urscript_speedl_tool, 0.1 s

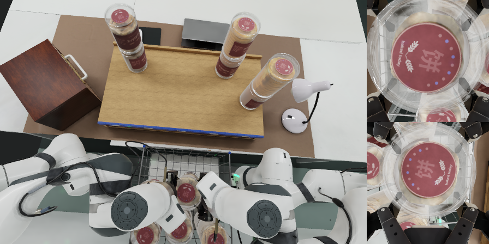R 80 708 -78, -29 96 3, 8 -1 100, 86. L 3 711 -72, 27 96 0, -8 2 -100, 85. Camera 970, 4 96 27, 100 -4 0

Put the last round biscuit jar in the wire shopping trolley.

speedl(in_tool([-0.042, -0.036, 0.106, 0.00, -0.04, 0.00]), a=5) # right
rq_move(33) # right
speedl(in_tool([-0.038, 0.036, 0.103, 0.00, 0.00, 0.00]), a=5) # left
rq_move(38) # left
